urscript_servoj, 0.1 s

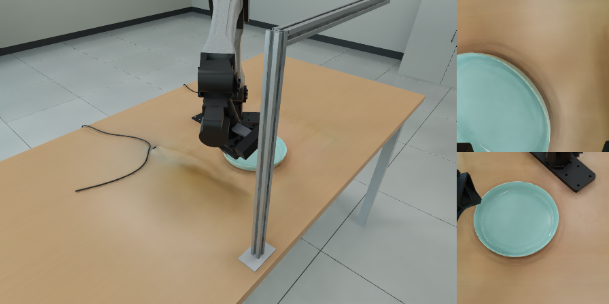R joints -5 107 76 -75 -16 -50, -7 -242 67, 29 25 -92, -67 -64 -38, 34. Camera 11 -913 542, -2 80 -59, 100 3 0
servoj([-0.0835, 1.8691, 1.3215, -1.3093, -0.2732, -0.8763])
rq_move(137)

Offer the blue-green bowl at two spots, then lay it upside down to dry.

servoj([-0.1036, 1.9098, 1.3117, -1.2992, -0.2480, -0.9067])
